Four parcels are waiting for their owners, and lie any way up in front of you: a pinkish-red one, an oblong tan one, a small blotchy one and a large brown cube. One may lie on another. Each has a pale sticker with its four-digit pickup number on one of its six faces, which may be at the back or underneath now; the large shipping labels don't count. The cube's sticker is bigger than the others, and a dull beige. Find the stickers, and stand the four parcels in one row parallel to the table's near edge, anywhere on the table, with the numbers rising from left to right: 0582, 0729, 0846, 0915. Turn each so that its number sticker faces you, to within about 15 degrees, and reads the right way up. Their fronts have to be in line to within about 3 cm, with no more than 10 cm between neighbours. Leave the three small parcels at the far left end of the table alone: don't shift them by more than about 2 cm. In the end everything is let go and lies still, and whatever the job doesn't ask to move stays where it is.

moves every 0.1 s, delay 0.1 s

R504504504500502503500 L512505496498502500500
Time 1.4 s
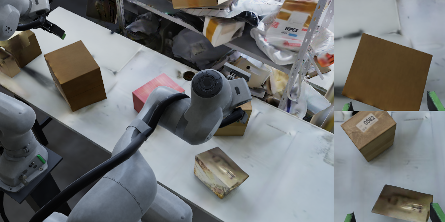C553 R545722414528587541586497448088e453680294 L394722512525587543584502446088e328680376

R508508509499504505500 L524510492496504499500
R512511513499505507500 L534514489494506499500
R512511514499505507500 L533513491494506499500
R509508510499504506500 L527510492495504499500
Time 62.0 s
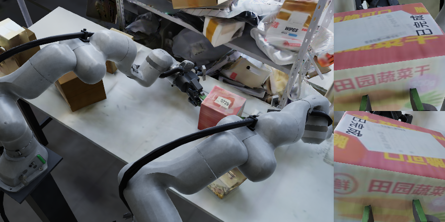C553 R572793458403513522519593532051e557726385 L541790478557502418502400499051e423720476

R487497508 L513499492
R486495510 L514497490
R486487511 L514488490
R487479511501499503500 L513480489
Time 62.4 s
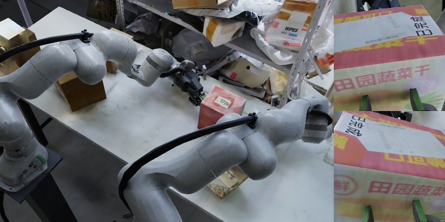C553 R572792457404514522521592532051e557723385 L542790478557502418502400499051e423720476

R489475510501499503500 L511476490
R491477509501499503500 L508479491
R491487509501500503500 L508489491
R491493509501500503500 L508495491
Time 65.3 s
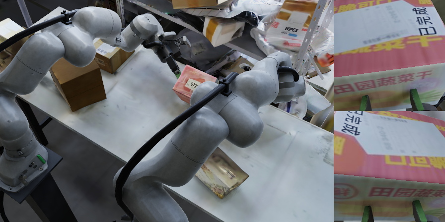C553 R547780482411541518542562566051e538693393 L515778502545529416476413457051e413704481

R467495527509498494500 L492500509510503494500
R469496524508499495500 L494500507508503495500
R466495525507499495500 L492497509508502495500
R466495527510498494500 L492500510511503494500
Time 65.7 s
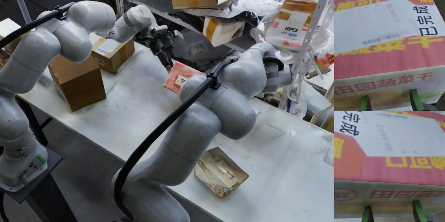C553 R539780489415549520547550573051e532687394 L507778509544537418469421447051e410699481

R468497524508498495500 L494500508509502496500
R466497524507499495500 L493498509508501496500
R466497525509499493500 L493501510510502494500
R467498523508499495500 L494501508509502496500
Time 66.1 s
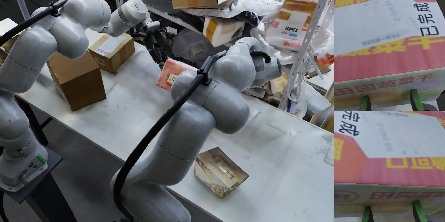C553 R532781497421557524550535579051e526682395 L499779516543547423463432437051e408695481

R465497524507499494500 L492499509508502496500
R467499526509500494500 L493502510510502494500
R468499522508500495500 L495502508509502495500
R464499523507500495500 L492500508508501496500
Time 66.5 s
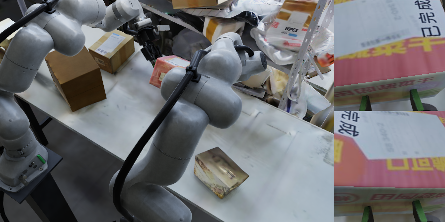C553 R523783505429564529552520583051e520679395 L490781524542557429457444429051e405691480

R467500525509499493500 L494502510511502495500
R468501523508499494500 L495503508509501496500
R465501522507500494500 L492501508508501496500
R466501524509500494500 L494503510510502494500
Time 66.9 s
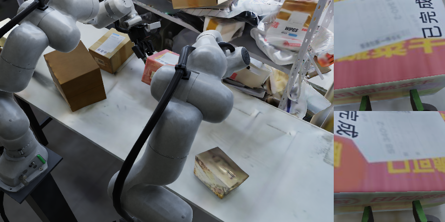C553 R515785513438570536553504585051e514676397 L482783532543566438453458422051e402686478

R468501522508500494500 L495504508509501495500
R465503522507500494500 L493503507508501495500
R467503524509500493500 L494504510510502495500
R468503521507500495500 L496504507508501496500
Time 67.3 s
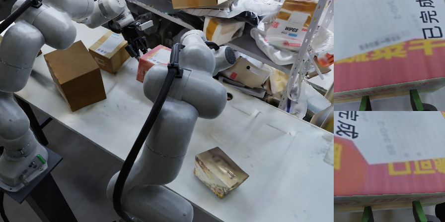C553 R508787519446573543553489584051e510676398 L475786539545572448449472418051e399683477

R467507520507501495500 L494504506507500496500
R469507523509500494500 L495507509510501495500
R471506521507501495500 L497506507508501495500
R471508518506501496500 L495507505506500496500
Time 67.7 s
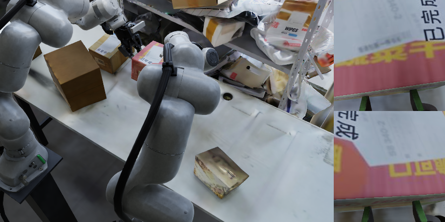C553 R500791526456574551552475582051e506677401 L467790546546578459448487416051e397680476

R476505517506500496500 L499505505506501495500
R476507518507500496500 L497507506507500496500
R479505513504500498500 L500504502504500496500
R486504509503500500500 L505503499502500497500
